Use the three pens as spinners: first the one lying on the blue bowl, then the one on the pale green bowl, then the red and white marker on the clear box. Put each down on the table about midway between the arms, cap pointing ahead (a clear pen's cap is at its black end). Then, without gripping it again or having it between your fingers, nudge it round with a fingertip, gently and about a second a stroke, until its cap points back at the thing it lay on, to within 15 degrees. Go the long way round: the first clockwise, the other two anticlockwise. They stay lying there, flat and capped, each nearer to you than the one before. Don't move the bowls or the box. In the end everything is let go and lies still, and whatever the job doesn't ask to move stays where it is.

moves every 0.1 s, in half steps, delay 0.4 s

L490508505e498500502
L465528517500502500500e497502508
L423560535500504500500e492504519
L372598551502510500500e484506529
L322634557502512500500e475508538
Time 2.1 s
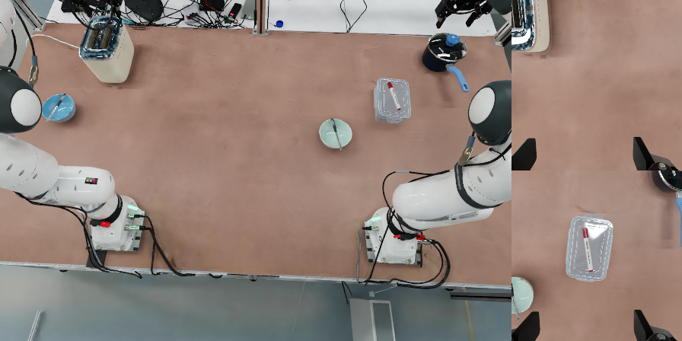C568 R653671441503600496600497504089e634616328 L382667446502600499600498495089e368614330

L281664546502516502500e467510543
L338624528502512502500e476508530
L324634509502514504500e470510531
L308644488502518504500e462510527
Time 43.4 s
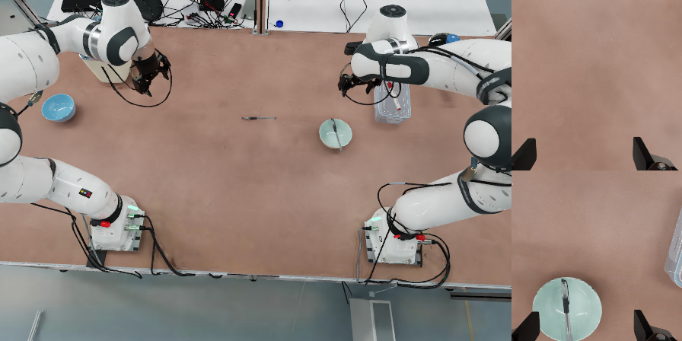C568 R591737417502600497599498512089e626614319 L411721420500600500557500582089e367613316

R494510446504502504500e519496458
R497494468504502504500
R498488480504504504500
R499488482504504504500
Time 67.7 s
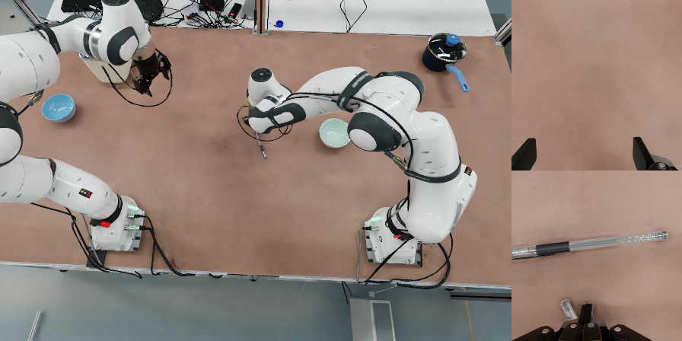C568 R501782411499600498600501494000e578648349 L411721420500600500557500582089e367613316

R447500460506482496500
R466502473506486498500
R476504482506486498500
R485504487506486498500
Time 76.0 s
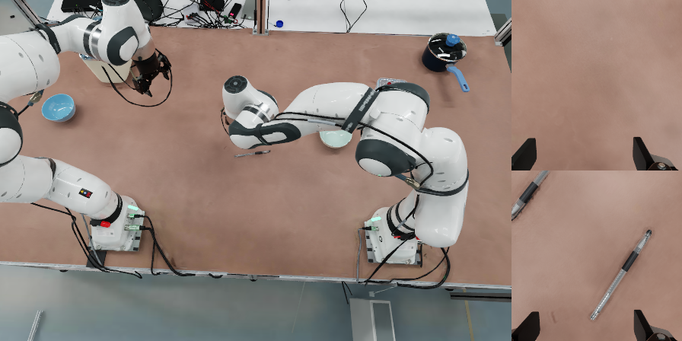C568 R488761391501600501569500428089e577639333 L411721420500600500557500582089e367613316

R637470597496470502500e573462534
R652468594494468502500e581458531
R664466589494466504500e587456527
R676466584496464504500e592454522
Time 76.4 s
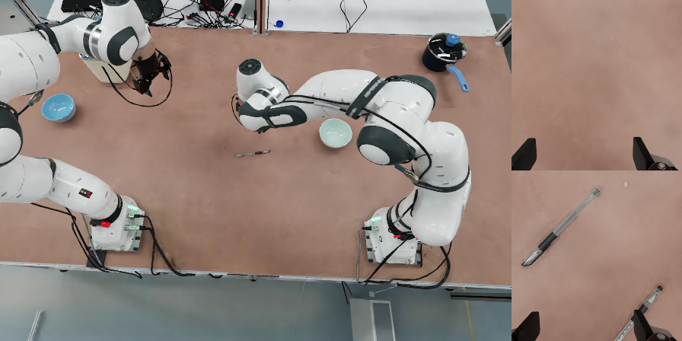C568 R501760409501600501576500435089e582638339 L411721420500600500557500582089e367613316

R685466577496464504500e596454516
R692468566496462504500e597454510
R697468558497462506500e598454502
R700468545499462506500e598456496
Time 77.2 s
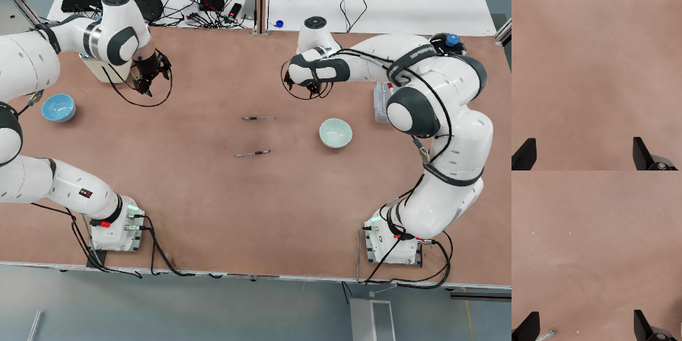C568 R555754444502600499592498461089e603631350 L411721420500600500557500582089e367613316

R692472488502460504500e579462461
R683474479502462504500e575464458
R674474467502462504500e568466452
R663476460502464504500e562468451
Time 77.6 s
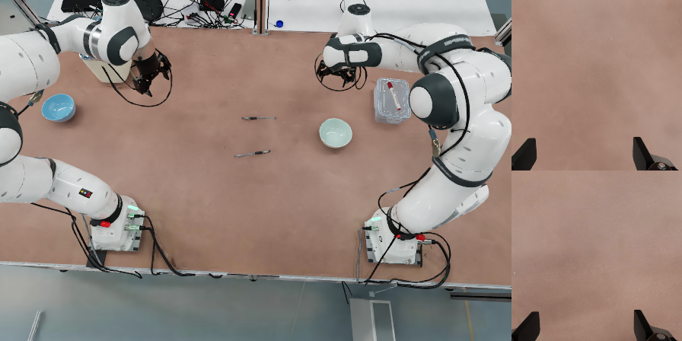C568 R588751451501600499597499477089e615627350 L411721420500600500557500582089e367613316

R651476455502466504500e554470447
R636478450502468504500e546472446
R622480448504470504500e540474447
R608482447504470502500e532476447
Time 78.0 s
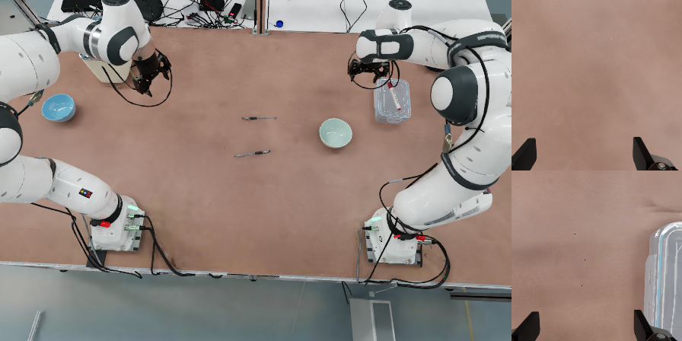C568 R618748451501600498600499494089e625624348 L411721420500600500557500582089e367613316

R592484446504474502500e526478450
R574484450504476502500e520480452
R556486455504480502500e516482456
R541486462504482502500e511484461
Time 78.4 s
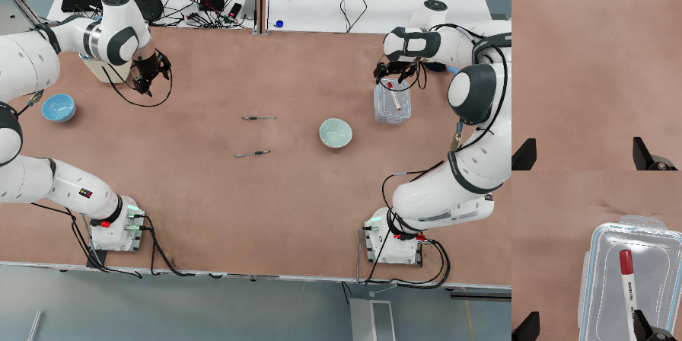C568 R641746447500600498600500506089e632622344 L411721420500600500557500582089e367613316

R524488470504486502500e505486465
R508490475504488502500e501488470
R498492480504490502500
R494492480504492502500
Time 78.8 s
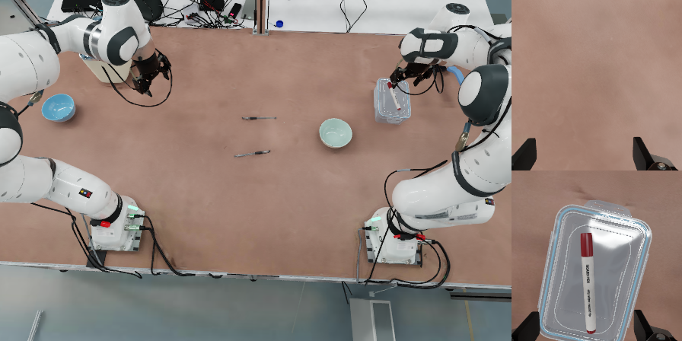C568 R653745443500600498599500514089e635621341 L411721420500600500557500582089e367613316

R495492482504492502500
R495492482504492502500
R495492482504494502500
R497492484504496502500
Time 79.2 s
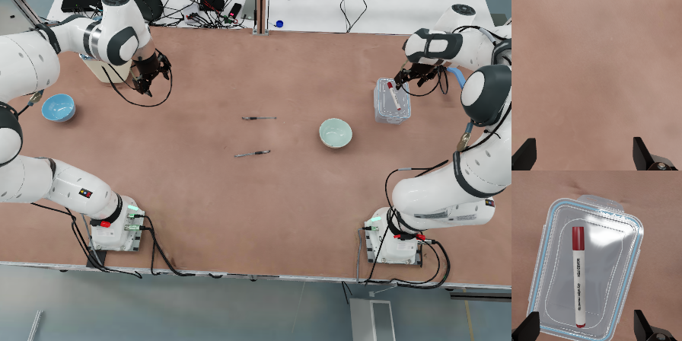C568 R654745442500600498599500516089e636620340 L411721420500600500557500582089e367613316

R497492490
R498496496
hold
R498502504
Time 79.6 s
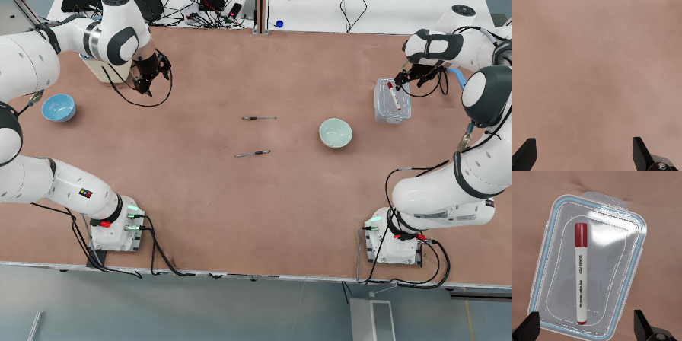C568 R654745440500600498598500518089e636620339 L411721420500600500557500582089e367613316

R499504506
R499504506
R499504506
R499504506
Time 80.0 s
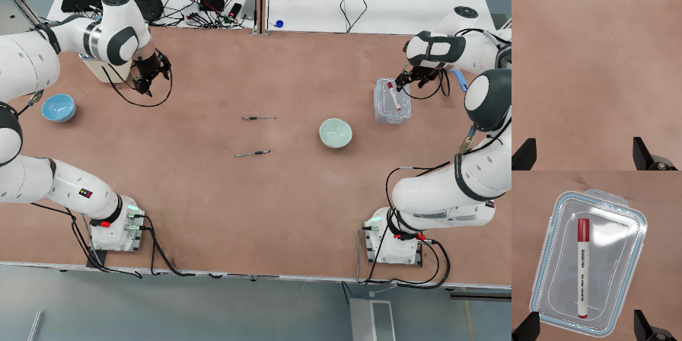C568 R654744439500600499598500519089e636619336 L411721420500600500557500582089e367613316

R499504506
R499504506
R499504506
R491524517500502500460
R484544527500506500460
R479566534500508500460
R475582538498510500474
R479584534498510500490
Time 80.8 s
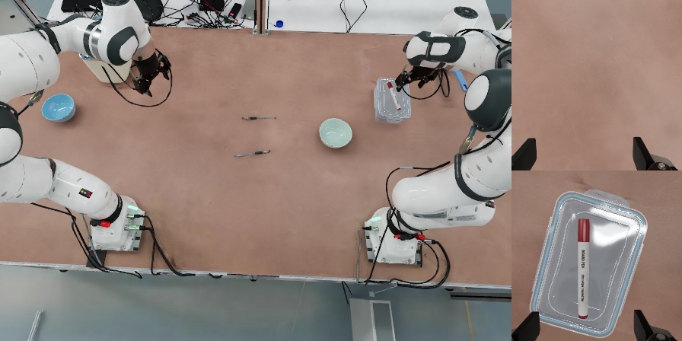C568 R654744439500600500598500519088e636619338 L411721420500600500557500582089e367613316

R483578532498508500500
R488562525498508500500
R492548521498506500500
R491528517
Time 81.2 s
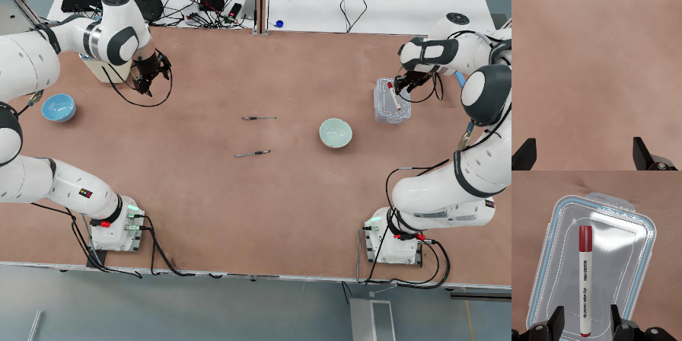C568 R651753442500600500599500517046e637622343 L411721420500600500557500582089e367613316

R493514515
R493504515
R493502513
R493502511
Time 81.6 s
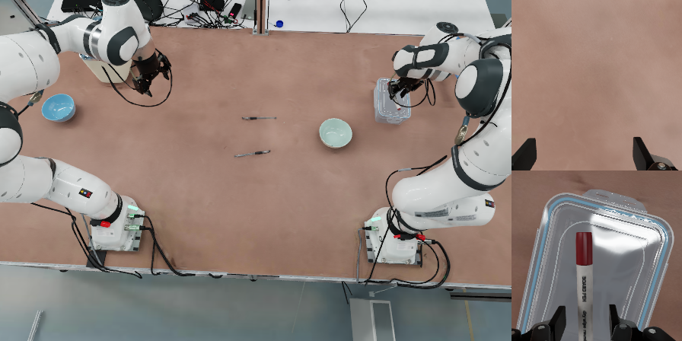C568 R651762443499600500599501516046e637625349 L411721420500600500557500582089e367613316

R493504511
R493506509
R495506506
R498506502500502498460
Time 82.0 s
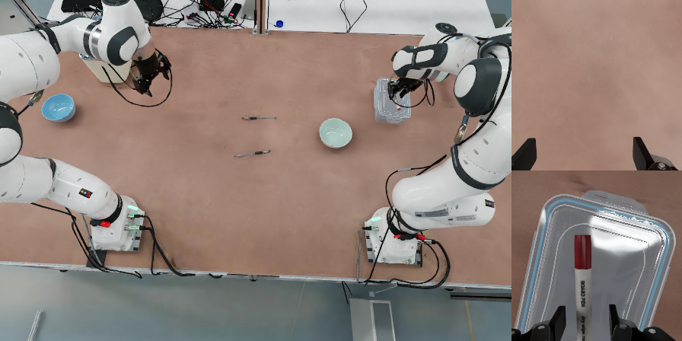C568 R651762444499600500599501516046e638625350 L411721420500600500557500582089e367613316

R504504500500502498460
R506502500500500498460
R506500500500500500473
R504498500500500500486
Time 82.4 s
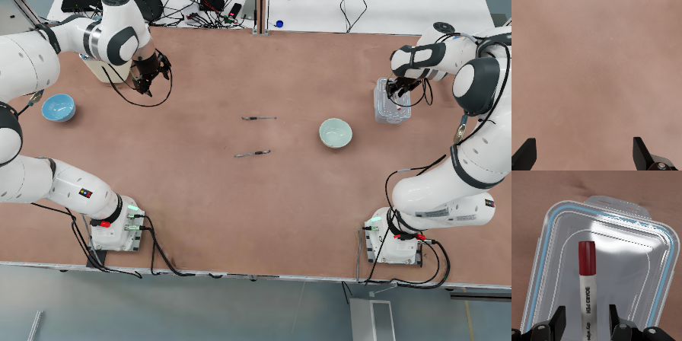C568 R649763445499600500599501514044e637626351 L411721420500600500557500582089e367613316

R502498500500498500486
R500498498500498500486
hold
R500476498
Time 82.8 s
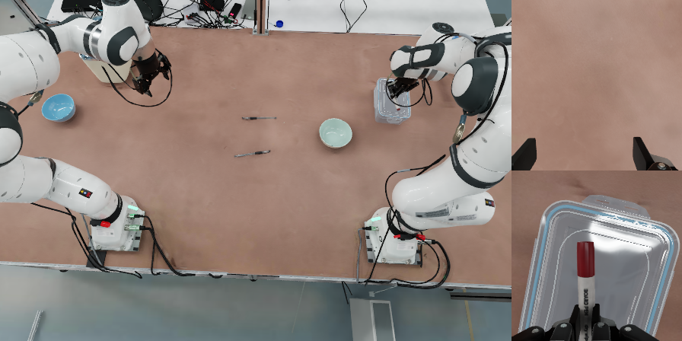C568 R650763445500600500599500513015e637626351 L411721420500600500557500582089e367613316

R500452498
R500430496
R499412490
R497402484
R496398480
R496424478
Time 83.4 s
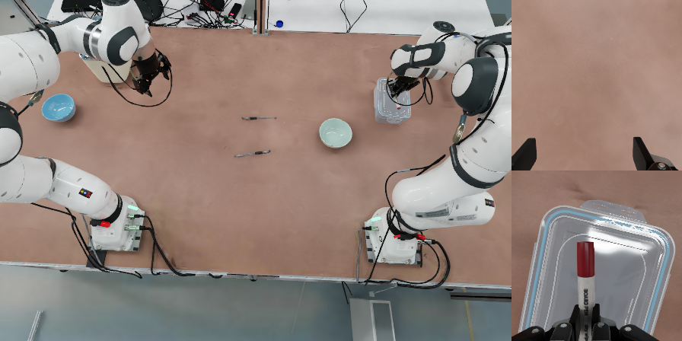C568 R650761447500600500599500513015e637626350 L411721420500600500557500582089e367613316

R496450478
R498474480
R498488480
R499492482
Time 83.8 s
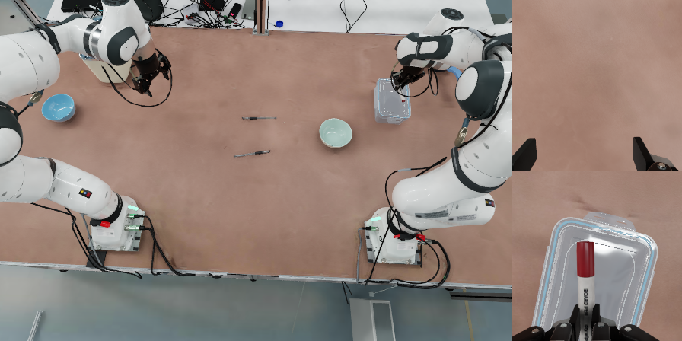C568 R650749448500600501599500513015e636623346 L411721420500600500557500582089e367613316

R499492486
R499492488
R499494490
R499498492
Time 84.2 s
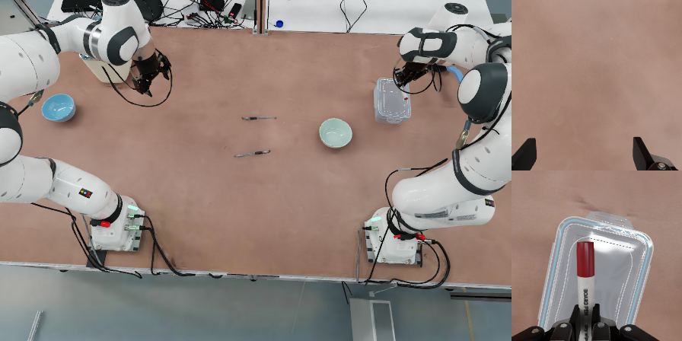C568 R650747447500600500599500513015e636622343 L411721420500600500557500582089e367613316

R500500496
hold
hold
R500502504
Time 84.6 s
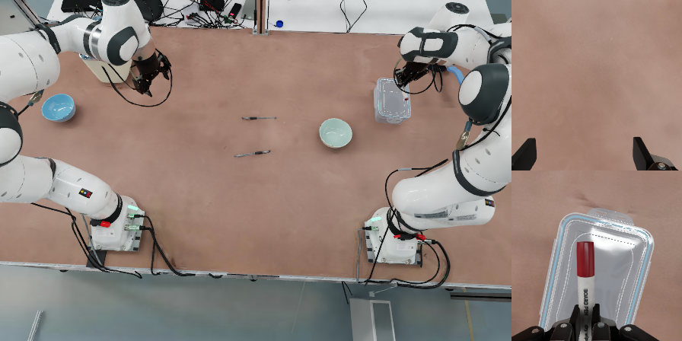C568 R650746445500600499599500514015e636621342 L411721420500600500557500582089e367613316

R500502504
R500502504
R500502504
R500502504
R500502504
R500502504
R492502505e498502504
R471506508e492502505
R435512509e485502507
R391518511502504500490e473504510
R344526509502508498490e461506513
R305534500500510498490e449508516
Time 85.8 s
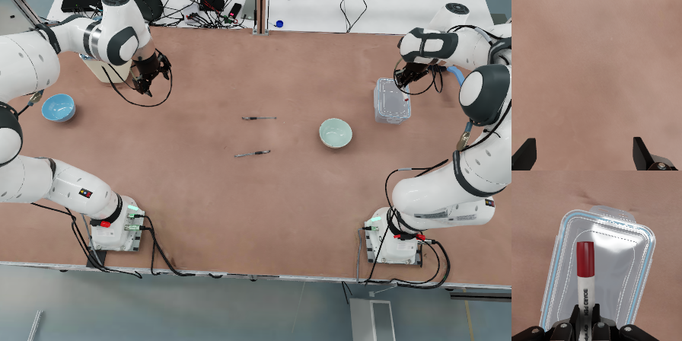C568 R649745445500600499599501515015e635621342 L411721420500600500557500582089e367613316

R276540489500510498490e439510517
R257546472500510498490e431512516
R243554451502512498490e423514512
R233558426502512498490e418514507
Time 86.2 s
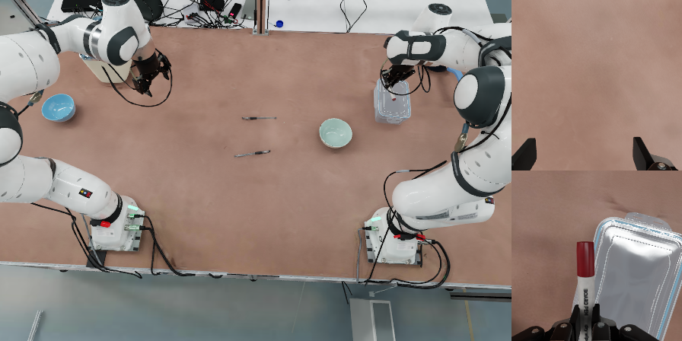C568 R629747445499600500599501515015e630621342 L411721420500600500557500582089e367613316

R231560398500512498490e412516499
R317546423500510498490e436514501
R322546407500512498490e435514493
R320546383502514500490e431514486
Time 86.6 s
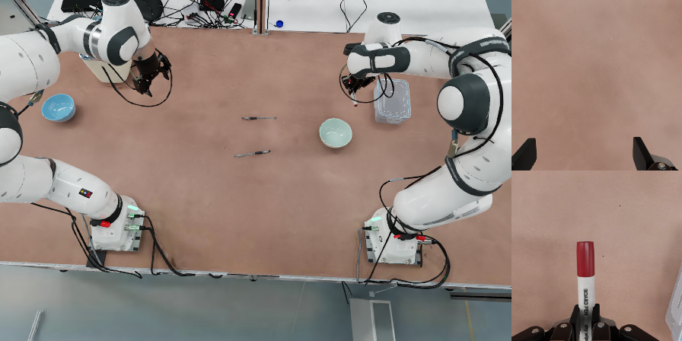C568 R589752438500600500599500512015e620622342 L411721420500600500557500582089e367613316

R294552343502514500490e420514475
R343544373502510500490e436514479
R347546350502510500490e433514471
R358546335500512500490e435514465
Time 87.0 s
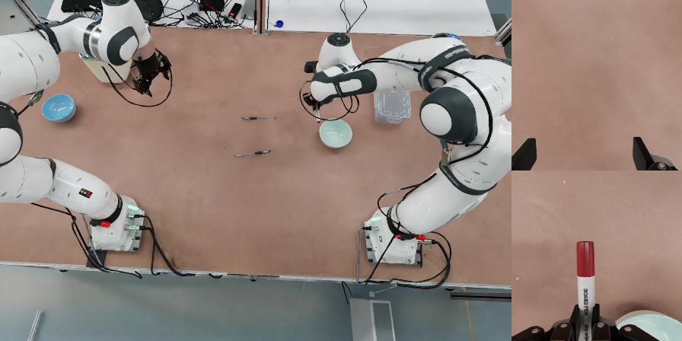C568 R556758421500600499600500509015e610623339 L411721420500600500557500582089e367613316

R355550303500514500490e430516454
R357554277500514500490e427518444
R376552269500512500490e431518440
R404550283500512500490e441518439
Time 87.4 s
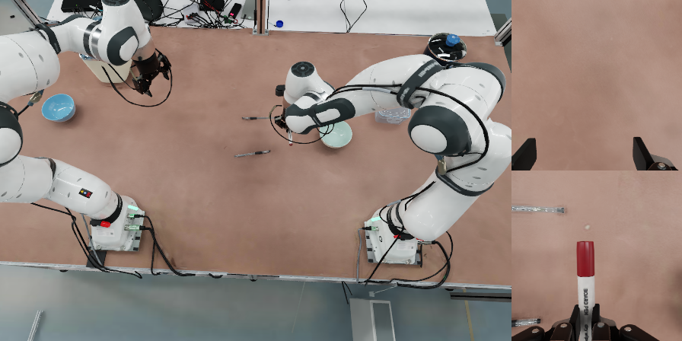C568 R530763395500600500600500507015e600624333 L411721420500600500557500582089e367613316

R430546307500512500490e449516442
R450540338502512500490e458514449
R467534368502512500490e466514457
R478530404502510500490e473512466
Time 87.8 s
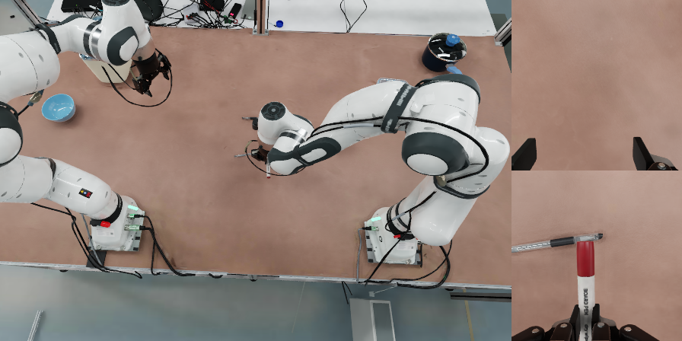C568 R509769358500600499600500504015e592625325 L411721420500600500557500582089e367613316

R487524441502508500490e478510478
R492520477502508500490e483510489
R496518498502508500490
R497516508502508500490
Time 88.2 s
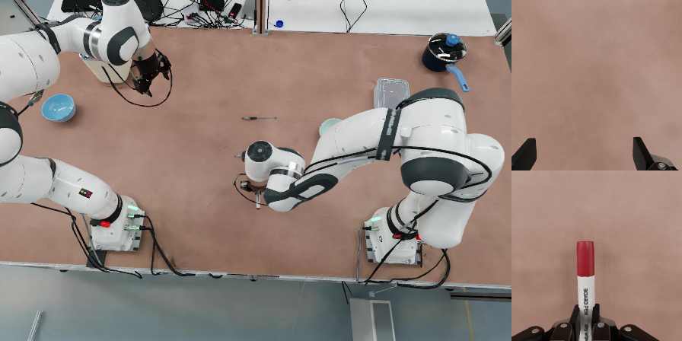C568 R503772333500600499600500502015e588626317 L411721420500600500557500582089e367613316

R497516508502506500490
R497516506502506500490
R494516504502506500490
R496514502
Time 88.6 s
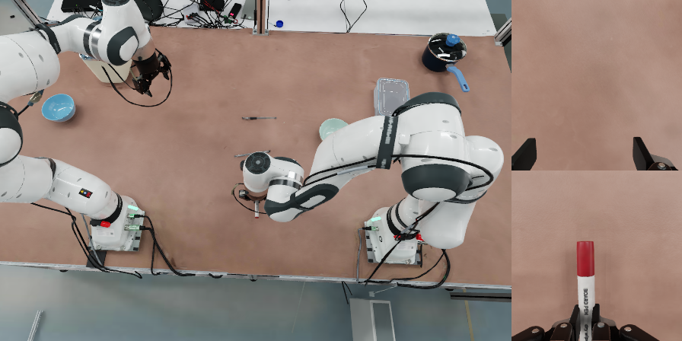C568 R502773329500600499600500501015e587626315 L411721420500600500557500582089e367613316

R496510500
R494506500
R494500500
R494496502
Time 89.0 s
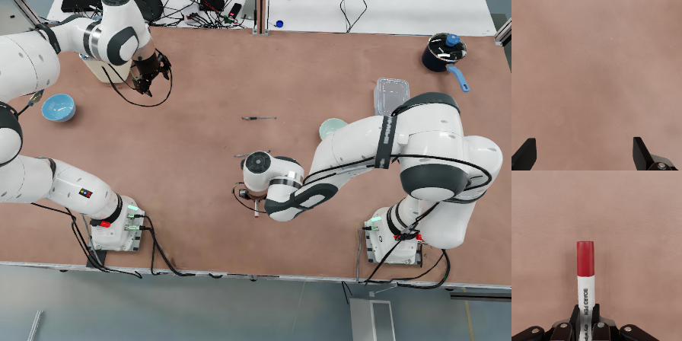C568 R502774330500600500600500499015e587627315 L411721420500600500557500582089e367613316

R494496502
R496496502
hold
hold
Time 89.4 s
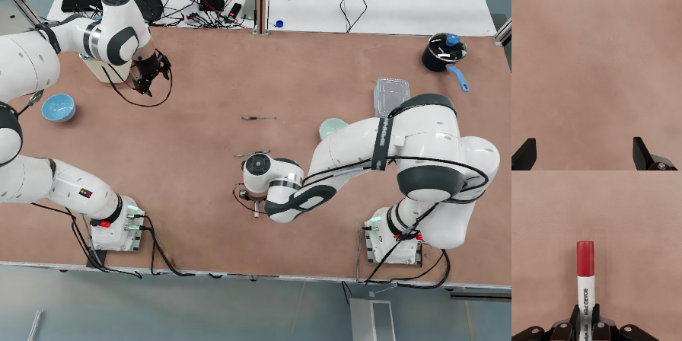C568 R502775330500600500600500498015e586627315 L411721420500600500557500582089e367613316

hold
hold
R502514502
R502530502
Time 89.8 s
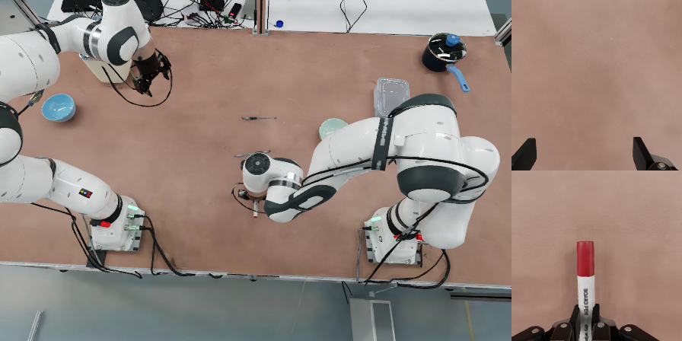C568 R502775330499600500600501498015e586627315 L411721420500600500557500582089e367613316

R502538502
R498542502
R494534502
R492526501
R492514501500500502519
